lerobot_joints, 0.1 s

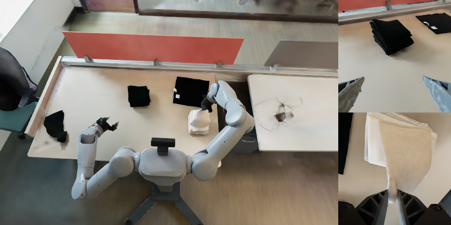R joints 38 -54 -68 -78 -121 13 -65, 452 -241 259, -9 30 -95, -96 -28 0, 9. L joints 139 -44 -134 -111 -38 27 -38, 351 405 203, 76 -30 -58, -37 -93 0, 82. Camera -196 -40 1414, 47 3 -88, 6 -100 0
{"right_j1.pos": 38.2, "right_j2.pos": -53.6, "right_j3.pos": -67.8, "right_j4.pos": -77.6, "right_j5.pos": -121.3, "right_j6.pos": 12.7, "right_j7.pos": -64.9, "right_grip.pos": 11, "left_j1.pos": 138.5, "left_j2.pos": -44.3, "left_j3.pos": -134.1, "left_j4.pos": -111.4, "left_j5.pos": -38.5, "left_j6.pos": 27.5, "left_j7.pos": -38.4, "left_grip.pos": 100}

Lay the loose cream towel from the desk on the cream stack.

{"right_j1.pos": 37.2, "right_j2.pos": -54.7, "right_j3.pos": -67.4, "right_j4.pos": -76.6, "right_j5.pos": -121.1, "right_j6.pos": 12.5, "right_j7.pos": -64.8, "right_grip.pos": 0, "left_j1.pos": 138.5, "left_j2.pos": -44.3, "left_j3.pos": -134.1, "left_j4.pos": -111.4, "left_j5.pos": -38.5, "left_j6.pos": 27.5, "left_j7.pos": -38.4, "left_grip.pos": 100}
